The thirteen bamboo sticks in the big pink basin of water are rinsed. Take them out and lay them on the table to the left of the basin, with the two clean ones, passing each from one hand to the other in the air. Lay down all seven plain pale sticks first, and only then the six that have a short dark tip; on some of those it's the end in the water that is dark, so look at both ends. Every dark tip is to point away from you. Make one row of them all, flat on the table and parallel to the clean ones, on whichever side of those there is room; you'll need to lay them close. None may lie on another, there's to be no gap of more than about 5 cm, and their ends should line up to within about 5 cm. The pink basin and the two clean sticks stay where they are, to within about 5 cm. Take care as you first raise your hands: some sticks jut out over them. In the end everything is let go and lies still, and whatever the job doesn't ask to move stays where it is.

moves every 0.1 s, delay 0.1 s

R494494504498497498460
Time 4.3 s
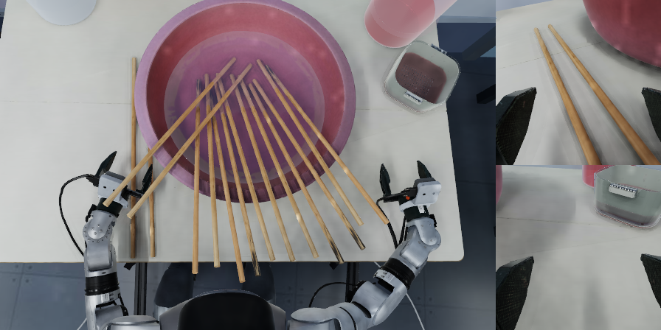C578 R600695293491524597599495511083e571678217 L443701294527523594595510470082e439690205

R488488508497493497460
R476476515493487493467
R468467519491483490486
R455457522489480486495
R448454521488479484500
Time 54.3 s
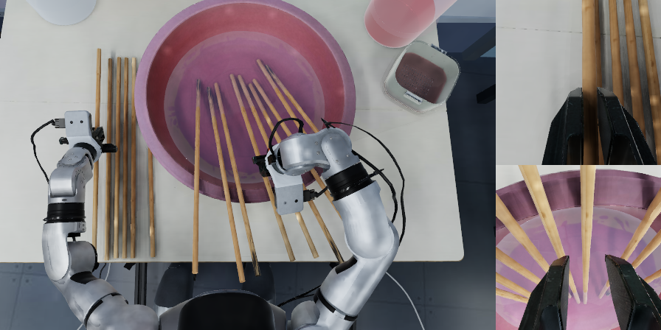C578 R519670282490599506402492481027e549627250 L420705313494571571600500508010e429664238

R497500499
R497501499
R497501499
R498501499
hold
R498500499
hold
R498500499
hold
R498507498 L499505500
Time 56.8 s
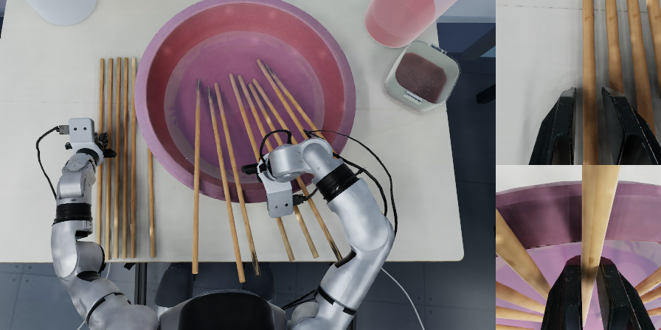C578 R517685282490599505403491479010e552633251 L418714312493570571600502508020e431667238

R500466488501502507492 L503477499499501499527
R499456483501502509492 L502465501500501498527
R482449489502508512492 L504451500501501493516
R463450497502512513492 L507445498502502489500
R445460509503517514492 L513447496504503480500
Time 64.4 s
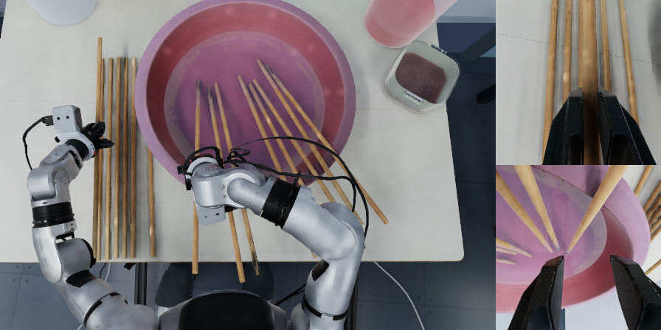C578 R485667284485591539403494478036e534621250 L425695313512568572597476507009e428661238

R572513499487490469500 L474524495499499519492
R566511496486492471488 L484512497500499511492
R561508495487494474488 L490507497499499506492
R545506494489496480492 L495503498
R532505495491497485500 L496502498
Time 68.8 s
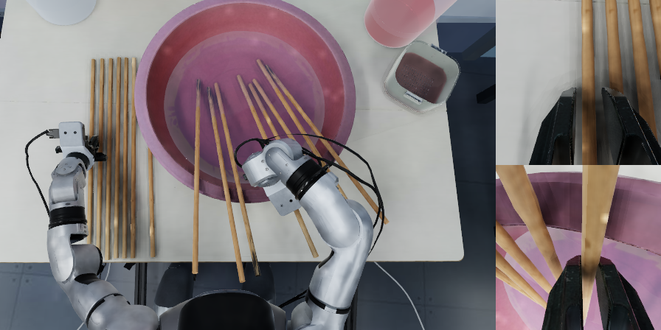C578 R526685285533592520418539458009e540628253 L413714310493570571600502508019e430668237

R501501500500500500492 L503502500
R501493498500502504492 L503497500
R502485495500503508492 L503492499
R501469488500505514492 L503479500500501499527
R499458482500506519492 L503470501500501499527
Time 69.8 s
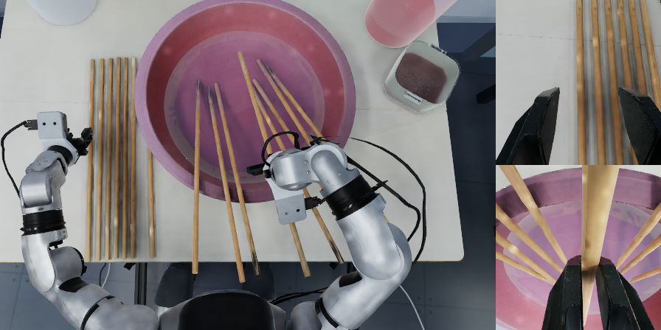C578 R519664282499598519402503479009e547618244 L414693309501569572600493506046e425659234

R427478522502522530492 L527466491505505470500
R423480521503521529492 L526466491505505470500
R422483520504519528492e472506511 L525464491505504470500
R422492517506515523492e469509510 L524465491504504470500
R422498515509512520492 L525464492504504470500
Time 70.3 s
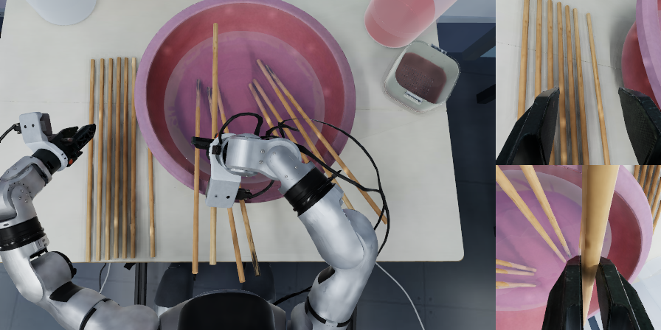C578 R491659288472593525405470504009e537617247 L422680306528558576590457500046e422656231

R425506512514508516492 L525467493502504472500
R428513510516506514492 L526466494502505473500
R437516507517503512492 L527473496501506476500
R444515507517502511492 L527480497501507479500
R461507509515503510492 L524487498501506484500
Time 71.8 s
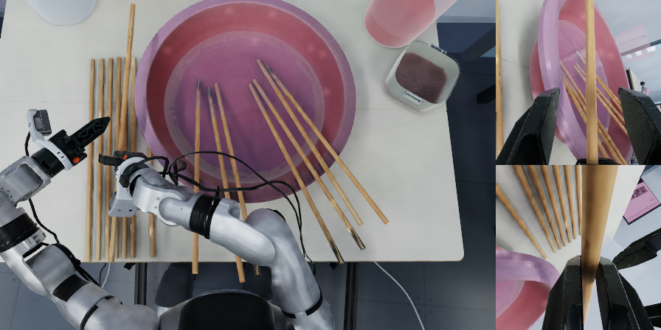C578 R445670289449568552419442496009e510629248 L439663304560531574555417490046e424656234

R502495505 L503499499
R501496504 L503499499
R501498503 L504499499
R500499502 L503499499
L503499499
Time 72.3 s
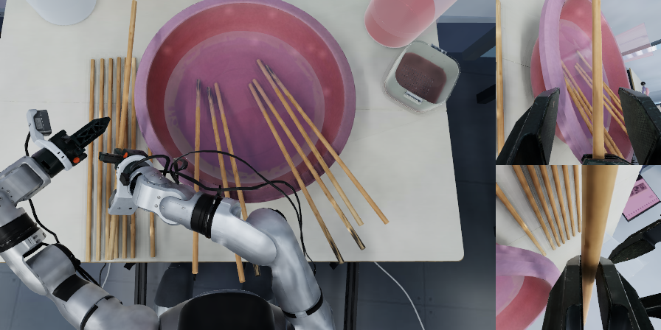C578 R445669290449568553419441496009e510628248 L439664304560531574555417491046e424656234

L503499500
L503499500
L503500500
L503499499
L503499499
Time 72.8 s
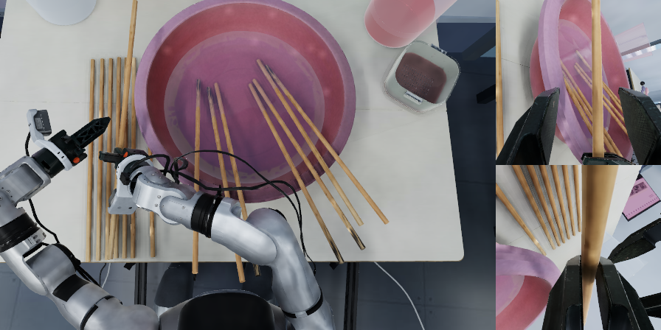C578 R445669290449567553419441497009e510629248 L439664304560531574555417490046e424656234

L503499499
L504499499
L503499499
L503499499
L503499500
L503499500
L503500500
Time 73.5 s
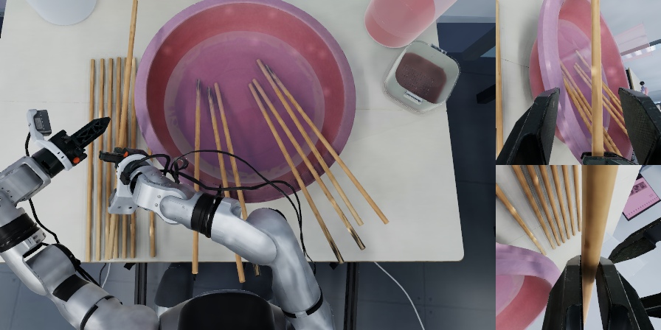C578 R445669290449567553419441497009e510629248 L439663304560531574555417490046e424656234

L503499499
L503499499
L503498499
L503499499
L503499499
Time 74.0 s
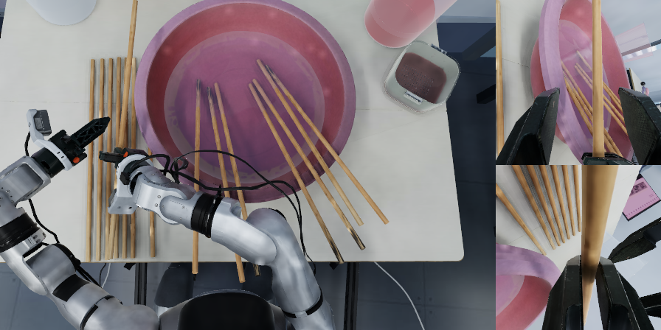C578 R445669290449567553419441497009e510629248 L439664304560531574555417491046e424656234

L509499502501501500500
L514500505501502501500
L521499511502502500500
L523501515502502501500
L523503516
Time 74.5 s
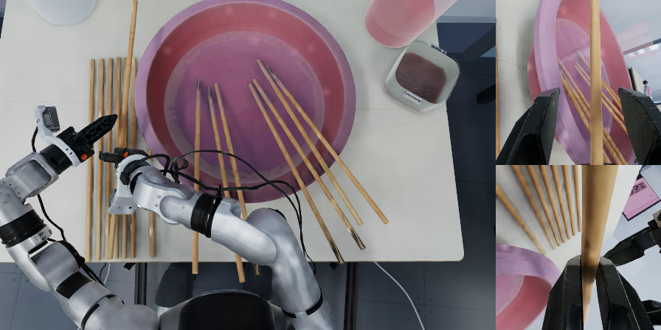C578 R445669290449567553419441497009e510629248 L443664306560532573556418490046e425657236

L520504516
L513504512
L510503509
L506502504500501499460
L505501502500501499460
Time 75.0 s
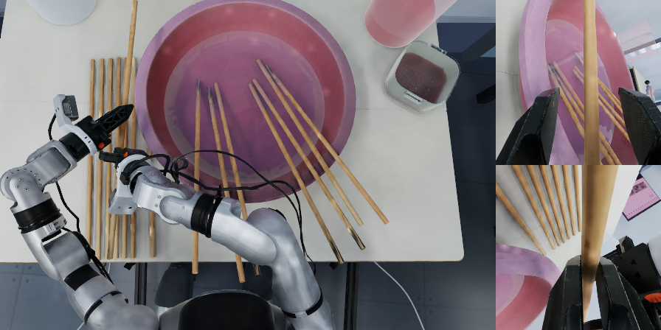C578 R445669290449567553419441497009e510629248 L448666311560532573557419488039e428658240

L504499501500501499468
L504498501501501499488
L503499501500500499491
L503499501501501499492
L503499500501501499492
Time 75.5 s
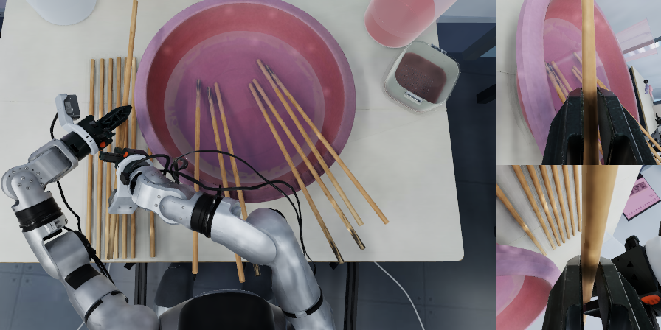C578 R445669290449567553419441497009e510629248 L449666312561532573557418488010e429658240

R500499500500500500529 L502499500
R500499500500500500529 L502499500
R500499500500500500521 L503499500
L503499500
L503499500
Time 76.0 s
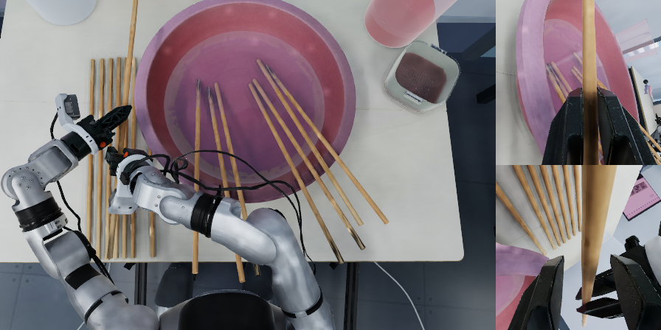C578 R445669290449567553419441497036e510629248 L449666312561531573557418488010e429658240

L503499500
L503500500
R503496498 L503499500
R505493495 L503499500
R516483486501498499500 L499504500500499503492
R524475478500496497500 L494509500499498507492
R539483488504488489500 L484518500499496514492
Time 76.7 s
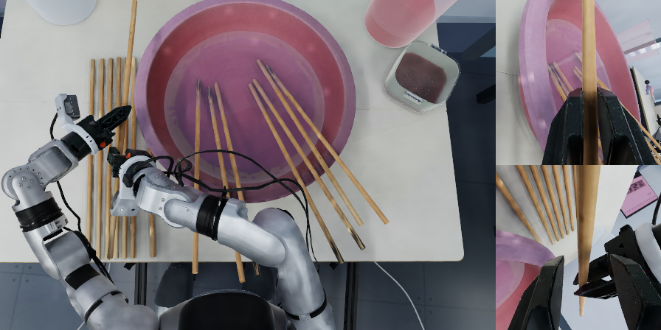C578 R447665289449567554419441496036e512625248 L449666312560532573557419488010e428658240

R548499500508481482500 L476525501498495519492
R558521517510476476500 L467535501497494524492
R562534525510476473500 L461542501496493528492
R567540525507476471500 L457547500496492531492
R574534526505478471500e525513508 L457547500495493532492
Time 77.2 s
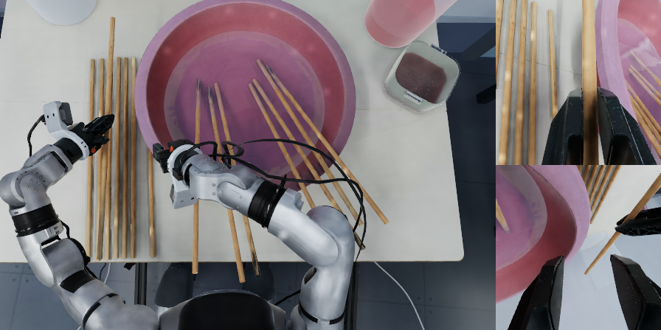C578 R470664294452573549412465466036e530619248 L434681311538554575582442500010e426658237

R580526520501482470500e522510505 L459544498496495532492
R582521514498485469500 L459542496496497532492
R583513505494491469500 L463537494497498529492
R588512501491497467500 L468530495497499526492
R588505494489503466500 L477522497498500520492
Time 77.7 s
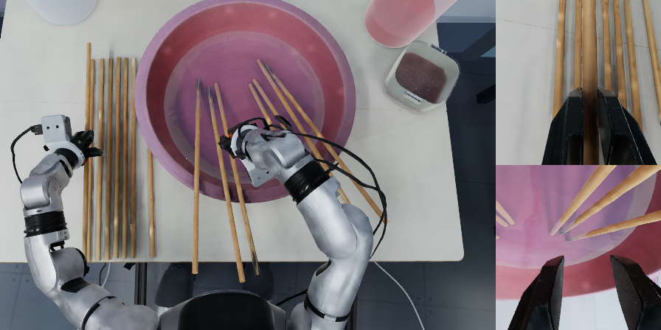C578 R503673301475588540416501445036e537621250 L416699308505569572598484509010e425662234

R587501489488506464500 L483518497498500515492
R577497484488508466483 L490511498499500508492
R569495483490509468483 L495506499500500504492
R551494486493508476489 L500502500
R538496489495506481500 L501502500
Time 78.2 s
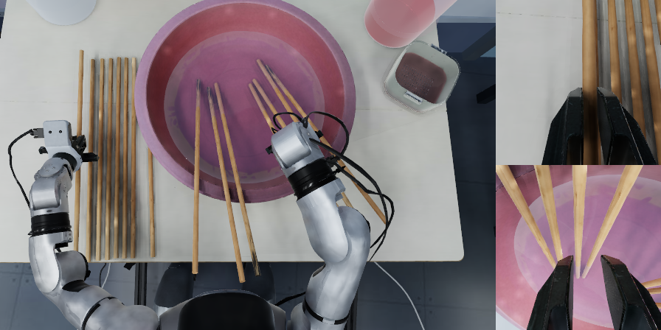C578 R533672297519595526419530450020e535619249 L410704307493570571600501509010e425663233

R522498493496503488500 L502501500
R512499496498501493500 L502501501
R506499498499500496500 L502501501
R505500499 L502501501
R505500499
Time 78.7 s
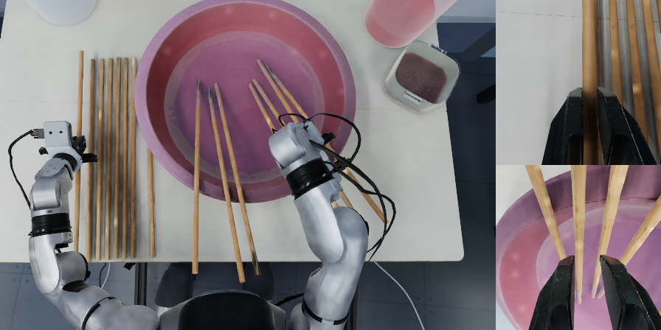C578 R539671295530593522421537451019e534619249 L410704307493570571600501509010e425663233

R505500499
R505500499
R505500499
R505500499
R505500500
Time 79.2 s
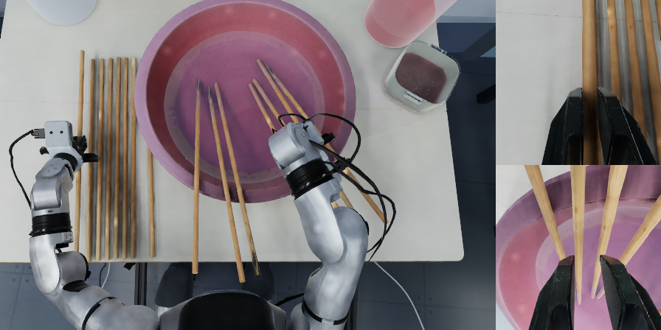C578 R539671295530593522421537451019e534619249 L411705307493570571600501509010e425664233

R504500500
R504500500
R505500500
R505500500
R505500500
R505500500
R505500500
R505500500
R503500500
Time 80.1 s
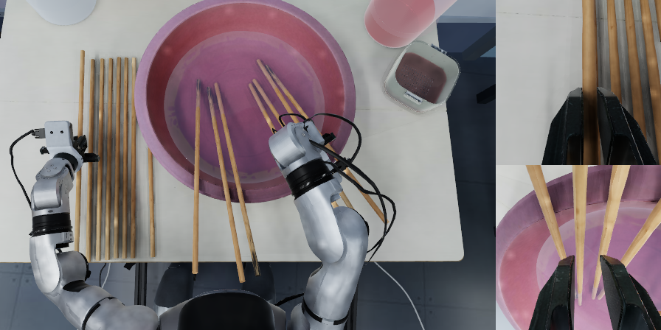C578 R540671295531593522421538451019e534619249 L411705307493570571600501509010e425664233

R502500500
R502500500
R502500500
R503500500
R503500500
R503500500
R506506501 L497504500
R509512502 L494508500
R511522504 L493514500499501501492
R511528504 L493517501
R510529505 L495517502
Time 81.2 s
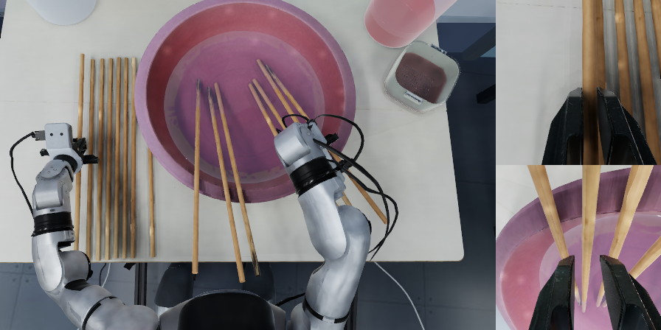C578 R542674296533592522422539451019e536621250 L409708307493571570600501509010e426664234

R509527505 L496516502
R505520504 L497510501
R504513503 L498506501
R502507501500500499482 L500502501500501501514
R502504500500500499481 L500501501500501501511
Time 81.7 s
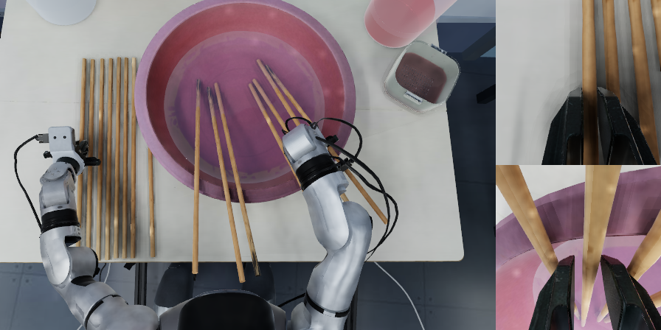C578 R546684298532592522422539451015e538626252 L408714307493571570600501508010e428667236

R501502499500500499492 L501500500500501501508
R500502499499500500492 L502501500
R500502498499500500492 L502500500
R500502499
R501494497 L502491500
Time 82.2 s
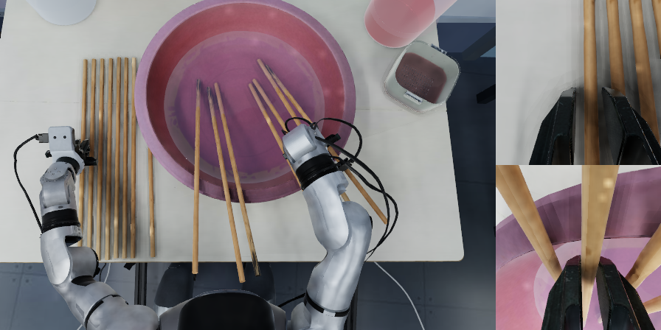C578 R546684298533592523422540451010e538625252 L407714307492570571600503508020e428666235

R501486496 L502482500
R504471491501500499492 L502461500500505500527
R507460487 L503447499501509500527
R500454489504497502492 L513442498503520504516
R492453495507494504492 L524447497505529507500
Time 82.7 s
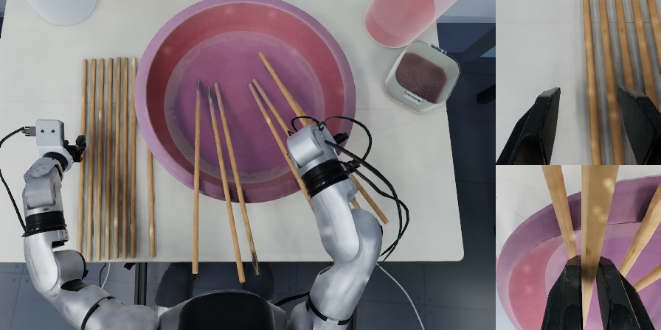C578 R546673296531592525422540452010e539620248 L407700307496569572600505501045e425660233

R478465504508488506492 L532459493504535511500
R465477511507483507492 L533467491504535513500
R457486514507479507492 L535469489504535514500
R453487515508476506492 L535468488505534515500
R449491513507474504492 L536466487507533516500
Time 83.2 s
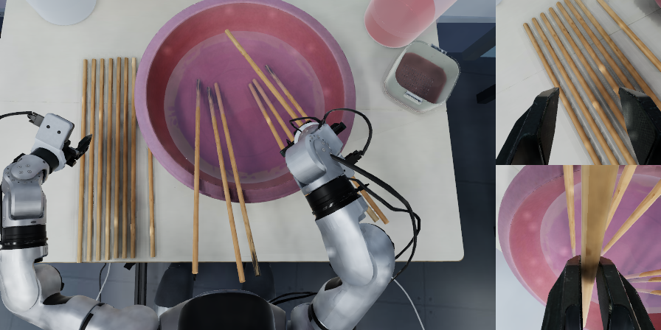C578 R535659298515590540428538442010e539613243 L420682305522566572587521455046e420651228

R448493512507473501492 L539464489508533516500
R447496510507471498492 L542465491511533517500
R447498509508470496492 L543467494512532517500
R448500507508470494492 L544471496514531517500
R447502506508469493492 L546471500515530517500
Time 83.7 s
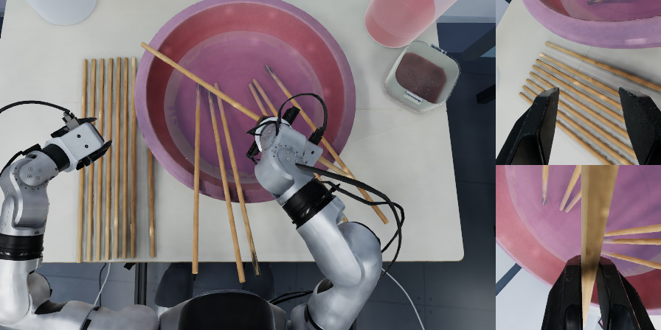C578 R513657303497586552456545422010e535612243 L438668301540564565548546425046e419646226

R453503504507472492492 L543477502515528516500
R459504502506475492492 L539480503515525515500
R470503501504482493492 L528486502511518512500
R477503501503486495492 L521489502509513509500
R488501501502493498492 L510493501505506505500
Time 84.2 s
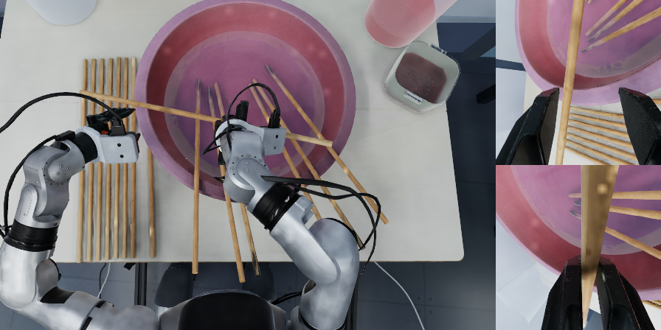C578 R495658303487582556492556417010e528613243 L456659302551561561507567426046e422646231

R495500502501497500492 L504496501502502502500
L500497500
L499496501
L499497501
L499497501
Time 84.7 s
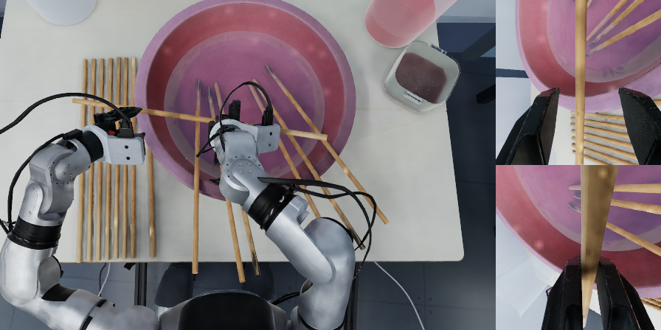C578 R493658303485581556496557418010e527613243 L458658302551562560501569428046e422646232

L499496501
L499496501
L499497501
L499496501
L499496501
L499496501
L499496501
L499496501
L499496501
L499496501
L499497501
L499497501
L499497501
L499497501
L499497501
L499497501
L500498501
hold
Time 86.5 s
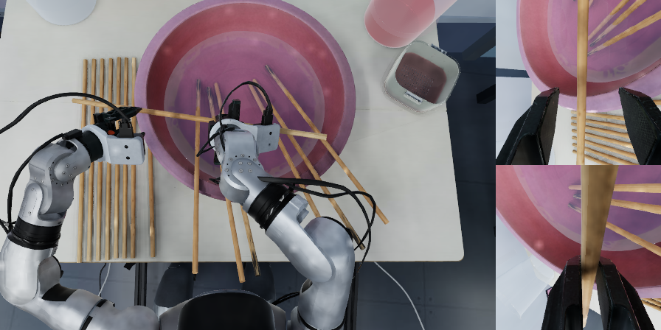C578 R493658304485581556496556418010e527613244 L458658302551561560501569428046e422646232

hold
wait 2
R502502501498500502492 L501500500502498502500
R503505503496499505492 L503500500504496503500
R506507505493498508492 L505502499507494504500
R508506506492498511492 L506505499509492505500
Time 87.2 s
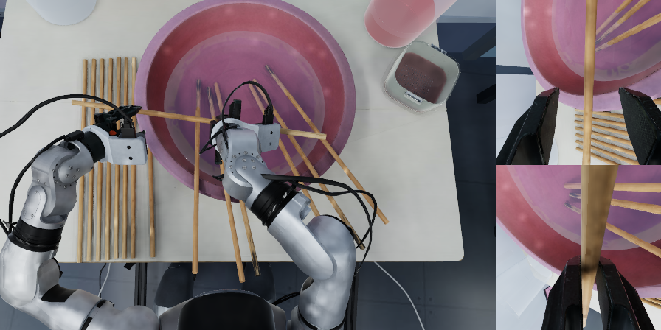C578 R494660304482583553495553415010e528614245 L459657303548560564502572430046e422645231

R509506505491496512492e514504504 L496503497508493507500
R510506503491494512492e515505504 L486499495506495509500
R508506500492494511492 L482497495500498508500
R507505499494494509492 L488495495496501506500
R502502498497496505492 L495498497496502503500
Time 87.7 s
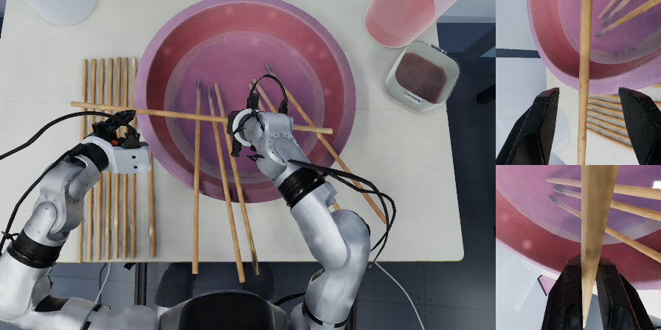C578 R498664305466585540494540409010e534617248 L456657301537560571499577436046e420643227

R500500499499498503492 L496501499497501502500
L498504500
L499503500
L499503500
L499502500
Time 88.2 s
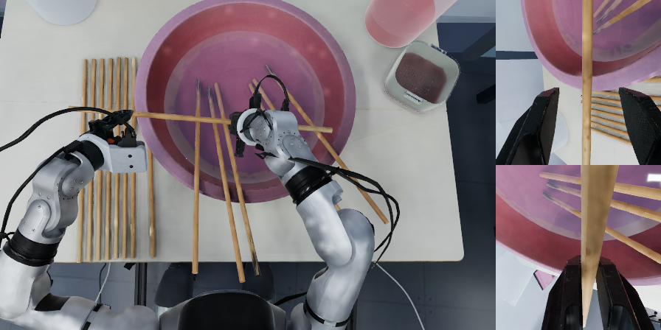C578 R498664305462584538495539408010e536618248 L455656300537562569497575434046e421643228

L499502500
L499502500
L499502500
L499502500
L499502500
hold
L499502500
L499502500
L499502500
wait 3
L501505505
L503508509
L506513515500500499500
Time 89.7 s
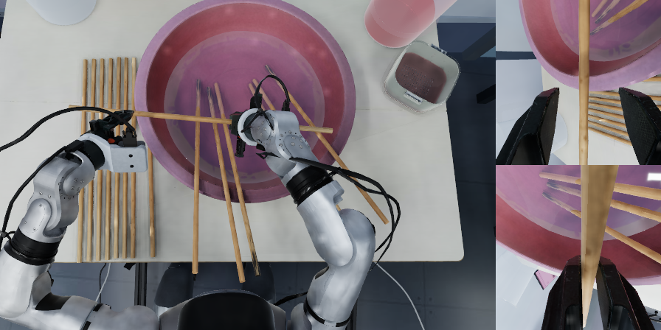C578 R498664305462584537494538408010e536618248 L455657301537563568496574433046e421643228

L508514519
L509515520
L508514518
L505510513
L504505509
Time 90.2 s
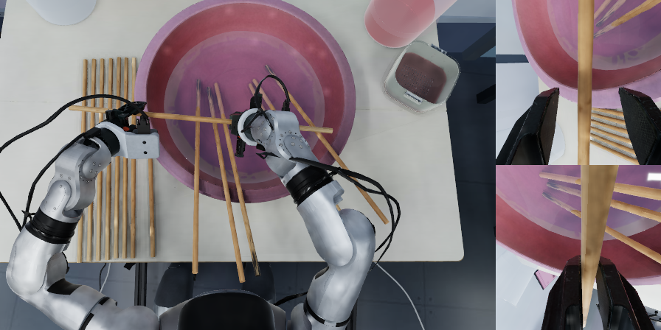C578 R498664305462584537494538408010e536618248 L458664308538563568497574433046e424647235

L503500505502501500460
L503498502502501500460
L502497501501501500468
L502498500500500500488
L501499500500500500492
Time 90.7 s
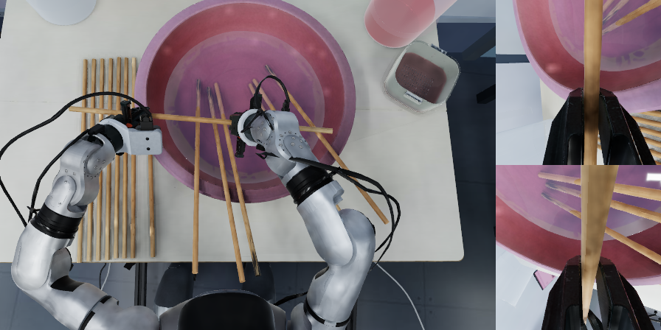C578 R498664305462585537495538408010e536618248 L459665310538562569497575434009e425648236

L502499500500501500492
L501499500500501500492
R500499501501500500528
R500499500501500500528 L502499499
R500499500500500500521 L502499499
